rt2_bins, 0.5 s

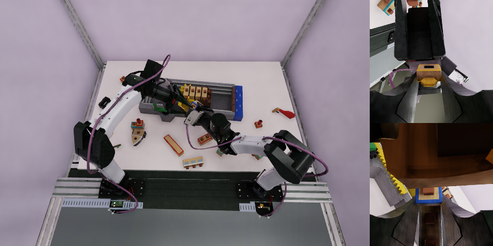R 336 -22 169, 79 61 -7, 48 -54 69, 31. L 265 15 265, -1 -83 -56, 45 -50 74, 31. Camera -168 6 935, 48 2 -88, 2 -100 -2

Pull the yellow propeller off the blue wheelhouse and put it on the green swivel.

0 123 133 149 145 114 136 255 133 129 122 131 128 130 255
